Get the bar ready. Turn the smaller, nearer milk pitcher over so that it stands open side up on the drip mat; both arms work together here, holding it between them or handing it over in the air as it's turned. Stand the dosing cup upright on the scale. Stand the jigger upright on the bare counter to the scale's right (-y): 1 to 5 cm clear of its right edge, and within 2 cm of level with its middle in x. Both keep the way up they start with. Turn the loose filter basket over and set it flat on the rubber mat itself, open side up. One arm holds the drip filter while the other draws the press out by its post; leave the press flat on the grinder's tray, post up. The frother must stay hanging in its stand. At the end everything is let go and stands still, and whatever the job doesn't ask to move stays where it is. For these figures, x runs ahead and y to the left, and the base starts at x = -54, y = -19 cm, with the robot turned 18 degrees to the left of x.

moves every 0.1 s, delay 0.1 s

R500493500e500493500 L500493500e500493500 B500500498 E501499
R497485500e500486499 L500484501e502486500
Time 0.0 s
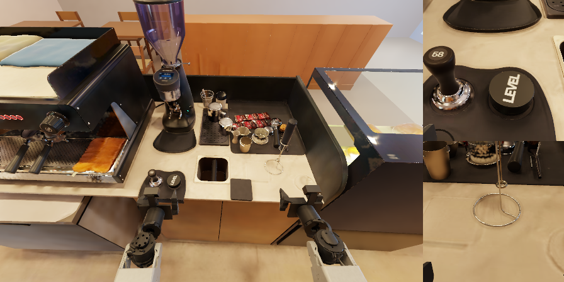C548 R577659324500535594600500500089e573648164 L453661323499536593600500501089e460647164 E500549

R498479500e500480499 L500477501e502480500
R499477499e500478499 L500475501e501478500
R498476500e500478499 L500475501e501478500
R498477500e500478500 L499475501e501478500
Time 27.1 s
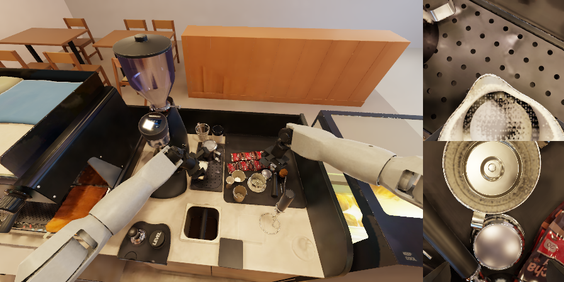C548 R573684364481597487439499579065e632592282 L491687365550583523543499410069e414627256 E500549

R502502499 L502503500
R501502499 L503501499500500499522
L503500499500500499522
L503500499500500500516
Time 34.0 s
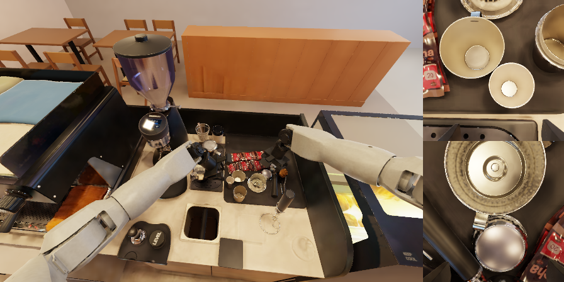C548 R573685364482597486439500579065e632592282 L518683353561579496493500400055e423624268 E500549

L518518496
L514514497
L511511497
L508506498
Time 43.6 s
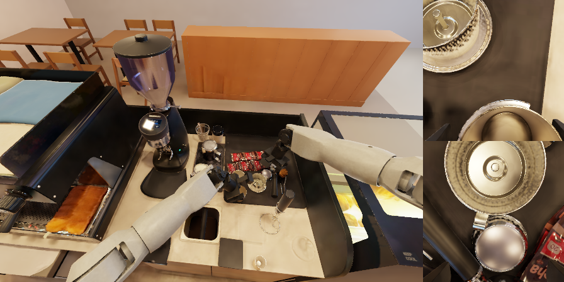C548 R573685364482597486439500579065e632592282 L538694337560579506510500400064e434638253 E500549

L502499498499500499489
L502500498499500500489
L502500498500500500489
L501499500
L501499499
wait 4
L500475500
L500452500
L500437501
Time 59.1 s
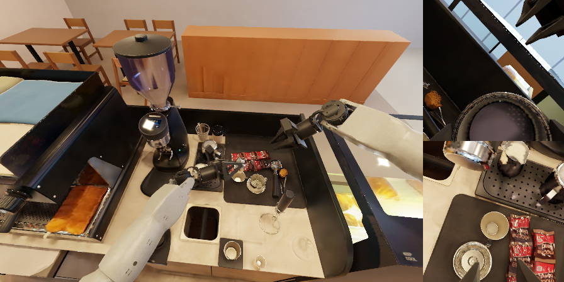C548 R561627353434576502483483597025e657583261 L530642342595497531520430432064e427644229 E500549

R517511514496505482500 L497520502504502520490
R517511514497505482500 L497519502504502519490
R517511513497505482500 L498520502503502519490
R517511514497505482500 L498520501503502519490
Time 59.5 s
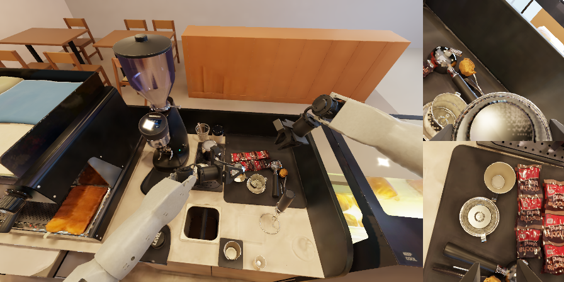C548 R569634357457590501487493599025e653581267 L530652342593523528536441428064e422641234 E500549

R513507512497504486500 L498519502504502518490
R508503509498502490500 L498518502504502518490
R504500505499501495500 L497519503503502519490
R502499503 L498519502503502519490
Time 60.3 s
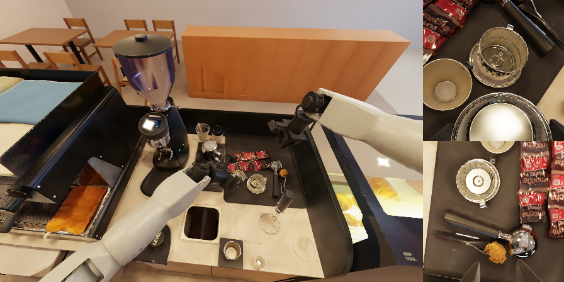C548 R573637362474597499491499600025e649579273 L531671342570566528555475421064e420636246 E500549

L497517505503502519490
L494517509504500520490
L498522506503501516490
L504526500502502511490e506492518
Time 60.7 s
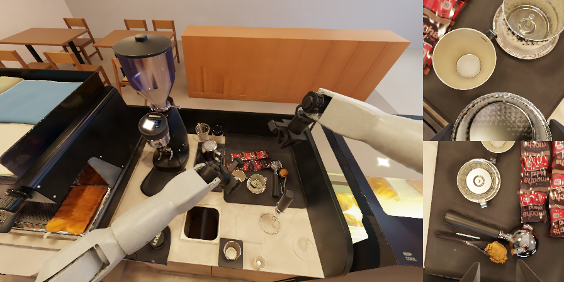C548 R573638361474597498491499600025e649579273 L528680343549582530558494419064e421633254 E500549

L502535499500501506490e503493512
L497538504
L493527509
L495520503
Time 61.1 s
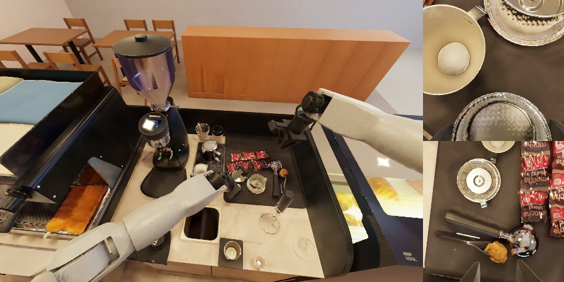C548 R573638361474597498491499600025e649579273 L530694343543585530557500418064e424632257 E500549

L500512499
L502509498e498494506
L501506498e496492508
L496502502
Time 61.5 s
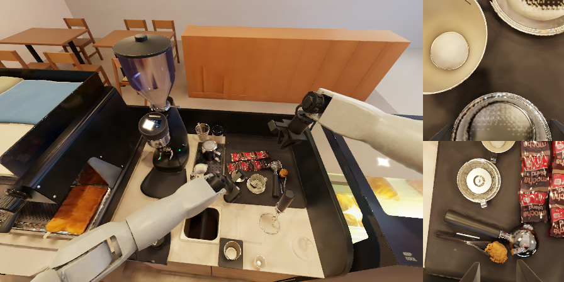C548 R573638361474597498491499600025e649579273 L531700341544585529556499417064e425632258 E500549

L495496507501499500521
L496498504501499501521
L497500501500499500514
L497500500
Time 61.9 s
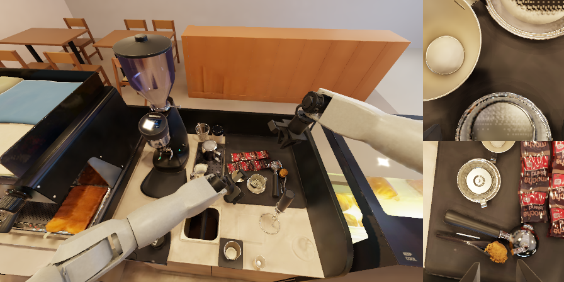C548 R573638361474597498491499600025e649579273 L531700342544585530556500417082e425631260 E500549

L497500499
L497500500
L498500500
hold
hold
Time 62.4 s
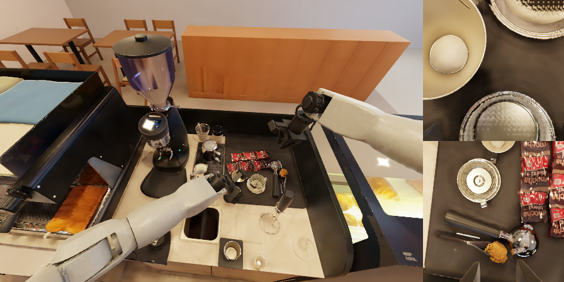C548 R573638361474597498491499600025e649579274 L531700343543585530557500418082e425631259 E500549

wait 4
R492517497498506499500 L501477500
R485534493495512497500 L502455500501499499500
R478546489492514497500 L511457499505494496500
R474551485491513498500 L519472499509490493500
R475548488492514498500 L525493486508489491500e510517476
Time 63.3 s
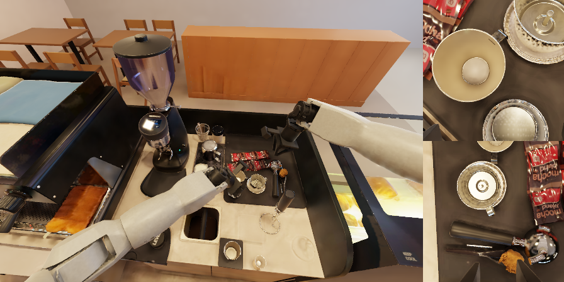C548 R569650359477597496509506599025e645584275 L530684347543581540563504423082e423631257 E500549

R478546489492514497500 L534502475507490489500e514518475
R483536491494511498500 L534494483509489489500
R485525493496507499500 L530487493511487489500
R491512496498503500500 L530489492510488489500
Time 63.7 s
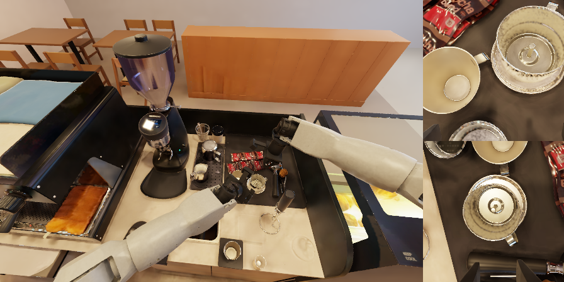C548 R562667355480597490526515595025e638593277 L540684342544569557576504436082e428639247 E500549

R497503501 L532491489510488489500
R500497503 L526494490507491492500
R500497503 L521495491504494494500
R500498502e501494503 L510497496502497497500
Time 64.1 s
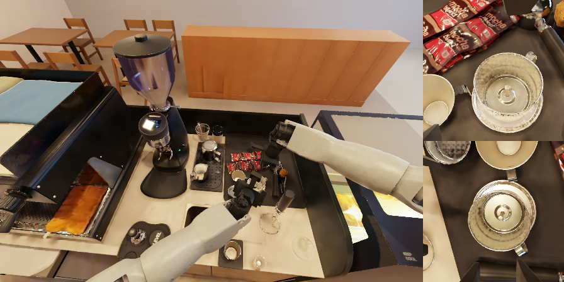C548 R560669354480597489528516595025e637595277 L550681339543555572586501448082e437645238 E500549

R499497502e501494503 L503496501
R501496503 L501497502
L500498502
L501498501
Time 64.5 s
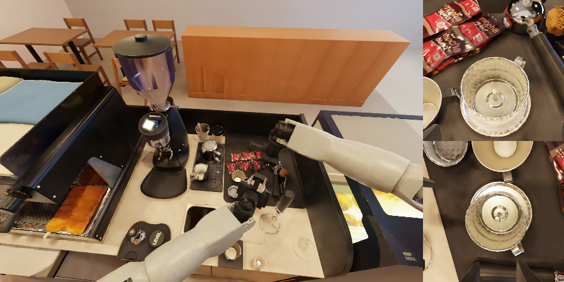C548 R560668355480597490528515595025e637594277 L553680338543553573586499450082e440646237 E500549

L501498501
hold
hold
R500504499 L505513511506500497500
R500508499 L509527522512500494500
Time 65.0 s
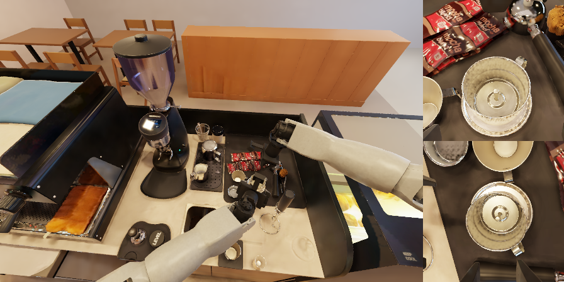C548 R560668355479597490528516595025e637594277 L553680339543551574587500450082e440646237 E500549

R499511498 L507534523510499496500
R498513497 L511526519506500497500
R497513496 L513511514503501497500
R496512497 L510503512
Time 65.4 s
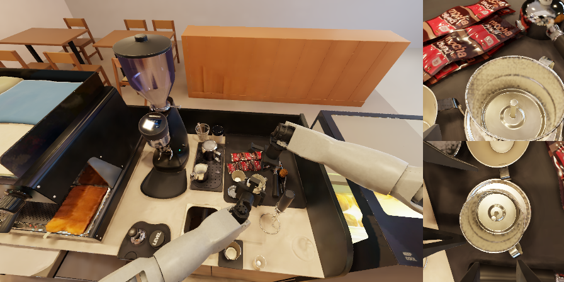C548 R561672355480597490529515595025e637596277 L554693347545540580587501450082e445646239 E500549

R496511497e496500503 L505500507
R497511498499500500500e496499503 L502501504
R498508498 L501500501500499500481
R498504501 L500499501500499500481
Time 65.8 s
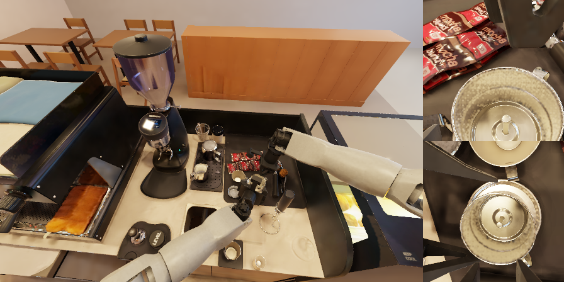C548 R561678353480597489529517594025e636597277 L557694349547538580586500450078e448646241 E500549

R497501500 L499500501500499501490
R498500501 L499500501500500501493
R498499501 L499500501500500500493
R497499500 L499499501500500500493
R498498500
R498498500
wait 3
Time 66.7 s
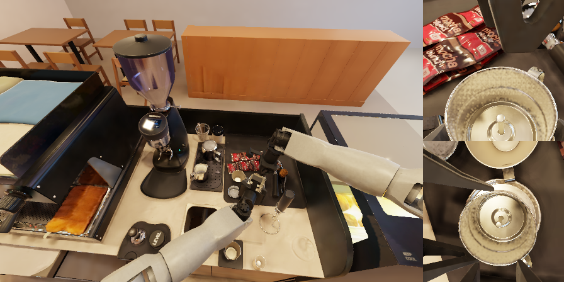C548 R560679354480597489529517594025e635597277 L557694350546538580587501450072e448646241 E500549

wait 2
R497513498
R494526496
R491534493
R491536490500499499500
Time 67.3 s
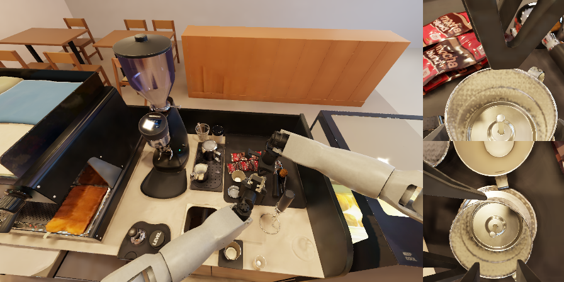C548 R559684355479597491529515594025e633600277 L557694350546538580587501450072e448646241 E500549

R495531492504499497500
R497525494506499496500
R499519494504500497500
R499515495502500498500
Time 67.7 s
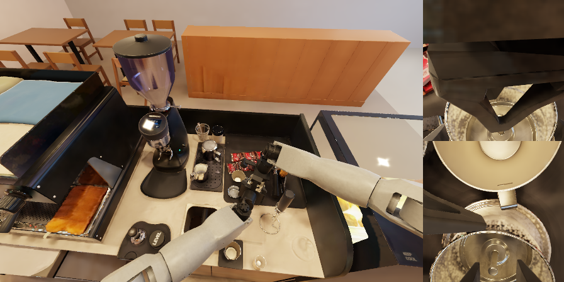C548 R557696353484599497529508595025e630606275 L557694350546538580587501450072e448646241 E500549

R500509497501500499495e499498501
R498504498500500500495e500495504
R500499500500500500477
R502497503500500500480
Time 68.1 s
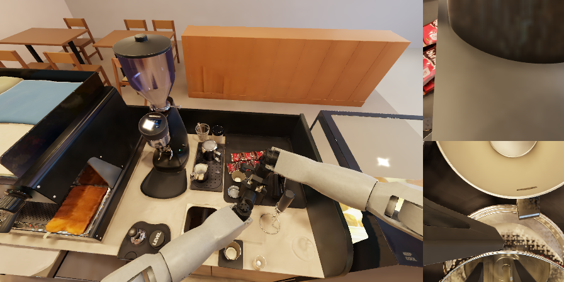C548 R557700352485599499529506595014e629607274 L557694350546538580586501450072e448646241 E500549

R500498500499500500494
R500499499499500500494
R500499499500500500494
hold
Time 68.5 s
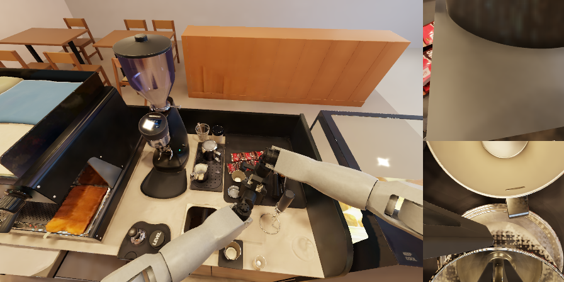C548 R557699352485599499529506595007e629606275 L557694350546538580586501450072e448646241 E500549

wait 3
R500490502497500502494
R500480504494500503494
R499471505493500504494
R501469507495500504494
R502464508
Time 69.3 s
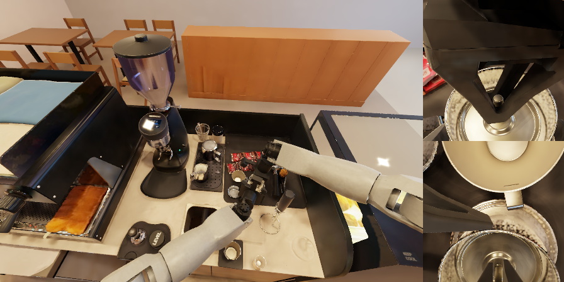C548 R557692353481598491529515595007e630602277 L557694350546538580586501450072e448646241 E500549

R503460509
R502463510
R502469511e506478509
R502482507e503485507
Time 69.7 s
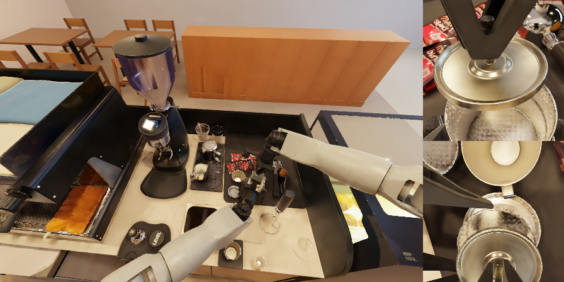C548 R557679355479597489528517594007e633596279 L557694350546538580586501450072e448646241 E500549

R502491504
R501496503
hold
hold
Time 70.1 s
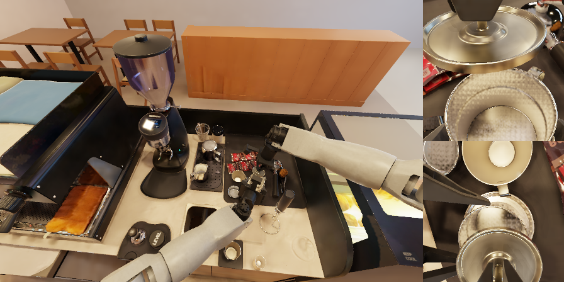C548 R557676357479597489528516595007e633593281 L557694350546538580586501450072e448646241 E500549

L500499500500500500515
L500499500501500500514
R495481505 L494479491501500500510
R489463510 L488460481
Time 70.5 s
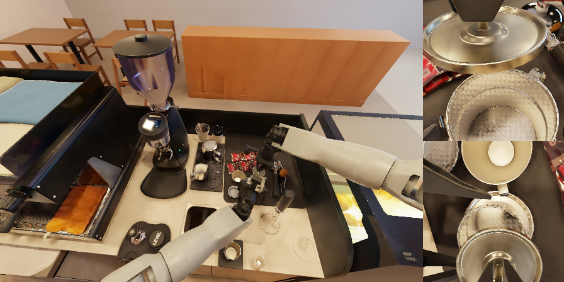C548 R557676356480597489528517594007e633593282 L557692349546538580587501450084e447646240 E500549

R467466513 L479457472
R449476516e470491526 L467474468502500499500
R434489508e461485534 L457492462502501499500e454495463
R431494502 L454498458502502499500e452492458
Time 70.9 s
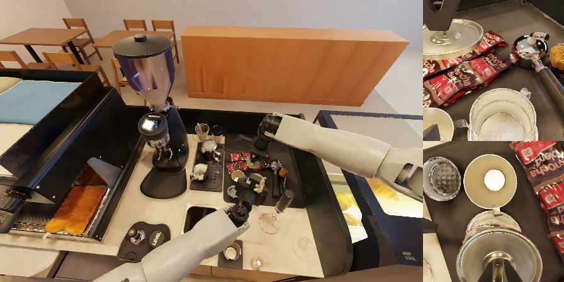C548 R545666361479597491530515594007e627588288 L549676340547533581586501449084e435645234 E500549

R435490505501496499494 L453499456502501499500
R437485511504495499494 L454496457503501498500
R435486507505490500494 L455495458504502498500
R436495497504487499494 L454495460503502499500
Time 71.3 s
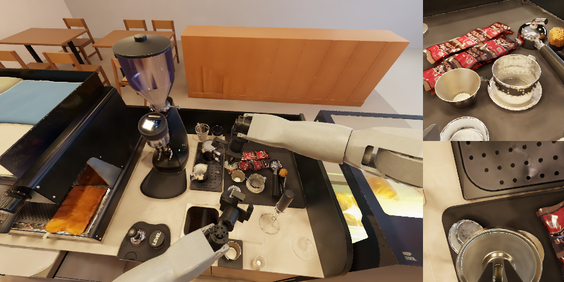C548 R520665361481598490525515596007e611582300 L532674325550528582585500448084e416641220 E500549

R436502490504485499494e451507512 L453495460503501499500
R436505488504484499494e450510509 L454494460503501498500e457471463
R435506487504485500494 L464497466502502499500e468475469
R435503488504485500494 L474500472
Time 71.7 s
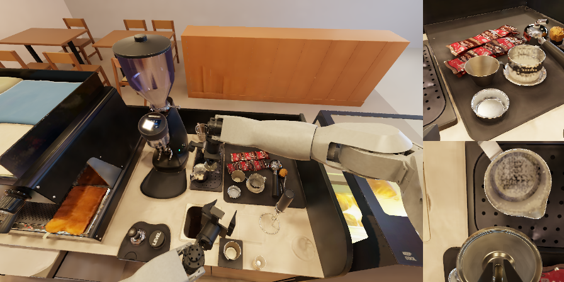C548 R497667358485599492506508599007e592583305 L515670311552522583585500447084e400631209 E500549

R437506489504486500494 L488501483
R440510491504488499494e445514497 L497499494
R446520490503491499494e447525489 L501498499
R449532484500495501494 L501498499
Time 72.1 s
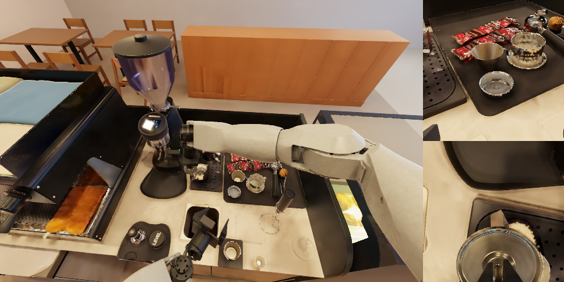C548 R474669356488599497488502599007e571585306 L509672306552523582584501446084e394626204 E500549

R454543480498497500494 L501498499
R457545483 L501498499
R466545488e452534470 L501498499
R474545489e457534467 L501498499
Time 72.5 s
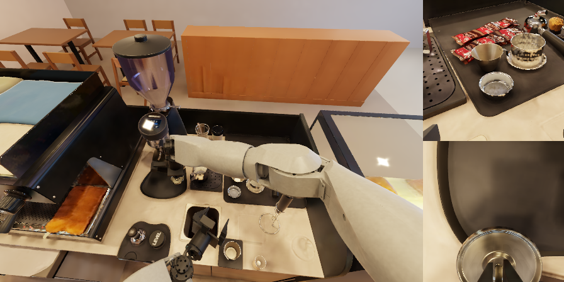C548 R458685352489599496485502599007e552596299 L509671306552523582584501446084e394626204 E500549

R487539490e471527473
R497528492
R500515496
R498505503
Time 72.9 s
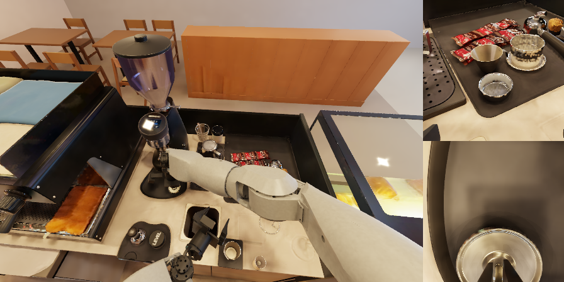C548 R454700347489599495485504599007e541606290 L509671305553523582584501446084e394626204 E500549

R497502503
R497501500e496507493
R497499499501499501530e499506494
R498502495499500501530
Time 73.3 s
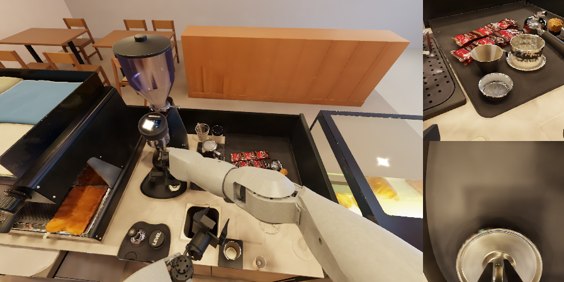C548 R454700350489599497485502599010e539607289 L509671305553523582584501446084e394626204 E500549

R500502497499500500523
R500500500500500500505
hold
hold
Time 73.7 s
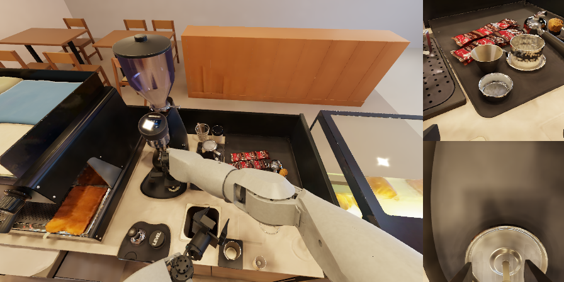C548 R453700349488599496485502599035e540607288 L509671305553523582584501446084e394626204 E500549

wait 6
R500480500
R500460500
R502448503
R504445510
R504458508
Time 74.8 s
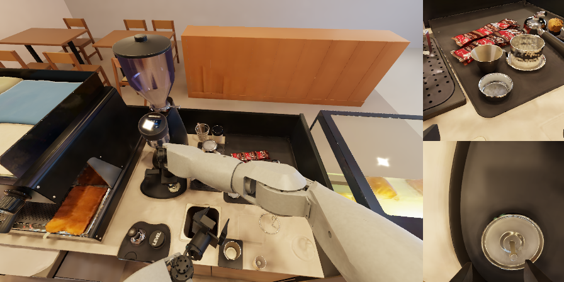C548 R453687347489599495484503599035e546604293 L509671305553523582584501446084e394626204 E500549

R502470504
R501485502
R500494500
hold
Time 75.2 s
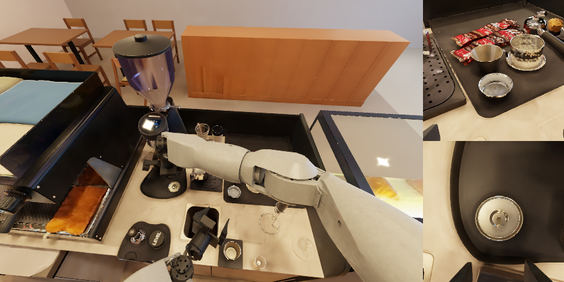C548 R453677350488599496484502599035e551599297 L509671305553523582584501446084e394626204 E500549

hold
hold
hold
hold
hold
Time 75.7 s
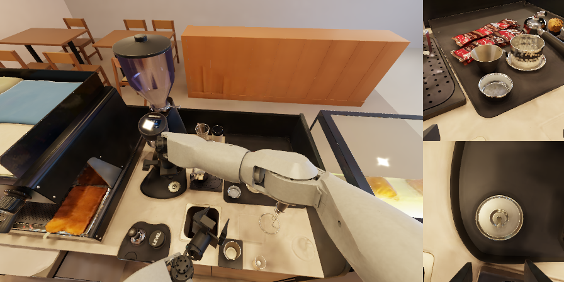C548 R454677350488599496485502599035e551599297 L509671305553523582584501446084e394626204 E500549

hold
hold
hold
hold
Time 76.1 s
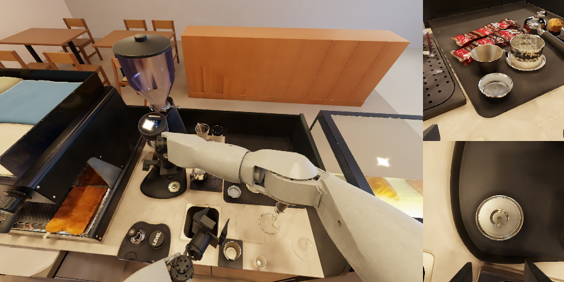C548 R454677350488599496485502599035e551599297 L509671305553523582584501446084e394626204 E500549

hold
hold
hold
hold
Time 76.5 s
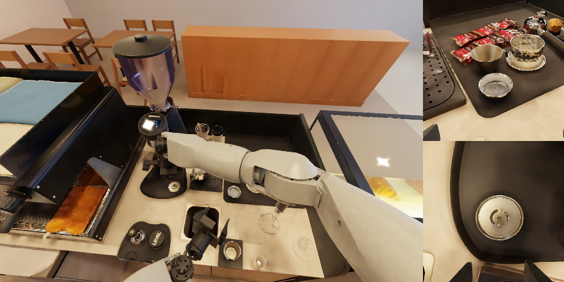C548 R454677350488599496485502599035e551599297 L509671305553523582584501446084e394626204 E500549

done
